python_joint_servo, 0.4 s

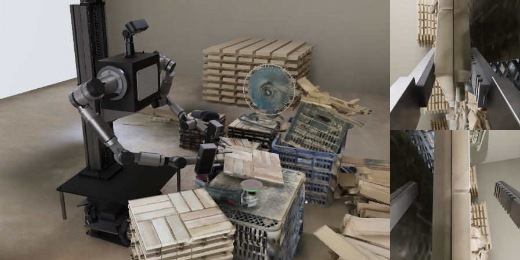R joints 121 -102 -137 -43 -3 -9 -63, 465 144 78, 70 70 -13, 22 -3 98, 67. L joints -62 -64 116 -106 -2 -9 79, 429 270 87, 82 -54 -20, -21 4 -98, 23. Camera 943 -1676 918, -32 88 -34, 94 34 0
right.servo_j([2.116, -1.789, -2.391, -0.752, -0.046, -0.158, -1.093])
right.gripper.move(0.067)
left.servo_j([-1.080, -1.113, 2.028, -1.858, -0.039, -0.161, 1.376])
left.gripper.move(0.023)

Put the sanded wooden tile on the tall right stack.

right.gripper.move(0.014)
left.gripper.move(0.000)
